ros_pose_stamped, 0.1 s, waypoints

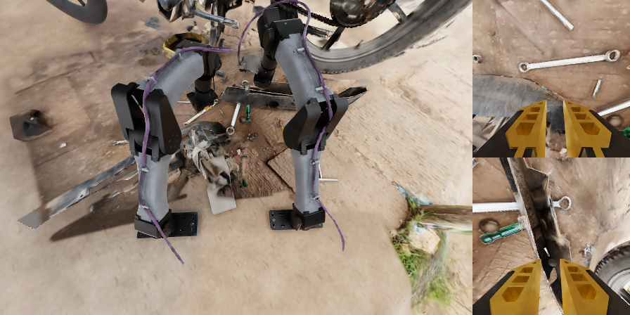R 561 -133 161, 43 -2 -90, 84 -35 41, 22. L 466 126 101, 10 22 -97, 61 -79 -12, 19. Camera 60 3 589, 33 -3 -94, -4 -100 2
right_pose: {position: {x: 0.5605, y: -0.1328, z: 0.1612}, orientation: {x: 0.801, y: 0.556, z: 0.179, w: 0.134}}
right_gripper: {position: 0.0216}
left_pose: {position: {x: 0.4660, y: 0.1265, z: 0.1008}, orientation: {x: -0.941, y: -0.314, z: -0.083, w: 0.091}}
left_gripper: {position: 0.0193}

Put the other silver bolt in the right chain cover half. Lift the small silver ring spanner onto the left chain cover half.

right_pose: {position: {x: 0.5362, y: -0.0873, z: 0.1851}, orientation: {x: 0.862, y: 0.454, z: 0.205, w: 0.087}}
right_gripper: {position: 0.0246}
left_pose: {position: {x: 0.4743, y: 0.1787, z: 0.1294}, orientation: {x: -0.905, y: -0.407, z: -0.121, w: 0.037}}
left_gripper: {position: 0.0232}
